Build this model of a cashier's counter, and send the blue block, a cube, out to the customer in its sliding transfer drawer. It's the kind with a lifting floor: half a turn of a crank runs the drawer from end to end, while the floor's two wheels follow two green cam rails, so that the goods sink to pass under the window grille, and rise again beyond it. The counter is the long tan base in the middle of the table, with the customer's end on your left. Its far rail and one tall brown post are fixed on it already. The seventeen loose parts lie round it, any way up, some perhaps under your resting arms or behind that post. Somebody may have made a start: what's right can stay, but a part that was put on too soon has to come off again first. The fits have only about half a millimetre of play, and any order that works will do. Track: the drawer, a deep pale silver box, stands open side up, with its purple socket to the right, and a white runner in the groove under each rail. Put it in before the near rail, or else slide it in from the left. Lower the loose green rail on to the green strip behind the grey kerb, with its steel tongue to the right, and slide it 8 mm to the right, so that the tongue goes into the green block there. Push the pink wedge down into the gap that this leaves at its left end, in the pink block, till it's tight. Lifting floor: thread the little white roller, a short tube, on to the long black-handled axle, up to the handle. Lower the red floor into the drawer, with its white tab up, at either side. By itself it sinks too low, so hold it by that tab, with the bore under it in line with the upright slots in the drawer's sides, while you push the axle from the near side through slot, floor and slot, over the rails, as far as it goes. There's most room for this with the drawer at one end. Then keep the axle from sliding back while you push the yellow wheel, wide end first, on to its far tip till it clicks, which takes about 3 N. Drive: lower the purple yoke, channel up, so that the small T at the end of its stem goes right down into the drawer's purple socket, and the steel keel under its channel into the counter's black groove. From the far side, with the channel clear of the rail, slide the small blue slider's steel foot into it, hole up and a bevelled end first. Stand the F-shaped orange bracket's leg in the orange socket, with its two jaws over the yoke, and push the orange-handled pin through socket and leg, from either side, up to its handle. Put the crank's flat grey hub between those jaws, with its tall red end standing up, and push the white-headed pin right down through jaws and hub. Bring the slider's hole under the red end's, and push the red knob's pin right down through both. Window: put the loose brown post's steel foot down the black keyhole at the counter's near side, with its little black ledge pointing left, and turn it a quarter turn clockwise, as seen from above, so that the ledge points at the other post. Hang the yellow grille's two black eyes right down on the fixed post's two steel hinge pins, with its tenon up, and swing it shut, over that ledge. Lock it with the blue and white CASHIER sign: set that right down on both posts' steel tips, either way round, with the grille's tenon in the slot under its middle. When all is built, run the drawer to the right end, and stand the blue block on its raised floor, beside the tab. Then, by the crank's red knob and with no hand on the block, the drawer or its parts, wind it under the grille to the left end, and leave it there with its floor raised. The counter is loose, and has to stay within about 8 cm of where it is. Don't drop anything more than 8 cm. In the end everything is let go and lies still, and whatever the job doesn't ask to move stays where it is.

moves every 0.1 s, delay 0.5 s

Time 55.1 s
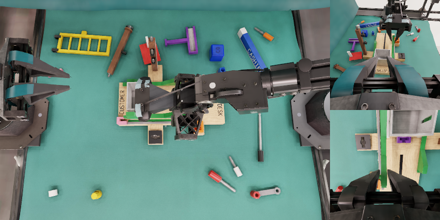C578 R509650280484599498500502600012 L456608288592537509509499400018

R499507495
R499506496
R500505495
R500502495500498499490
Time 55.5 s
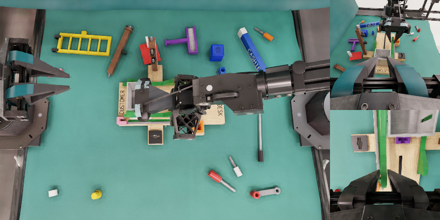C578 R508652281485599500502500600012 L456608288592538509509499400018

R500501494500496500490
R500500494500494500490
R498500494500495500490
R497501494
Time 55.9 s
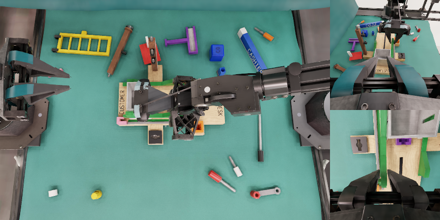C578 R508654281484599500502500600012 L456608288592538509509499400018

R495500494
R496500494
R495500496
R493500497
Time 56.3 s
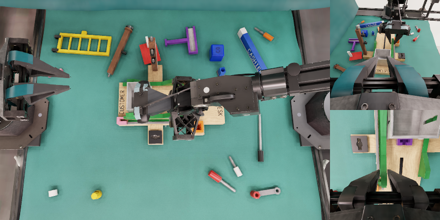C578 R508654280485599500499500600012 L456608288592537509509499400018

R494500497
R493498496
R493497496
R493497497
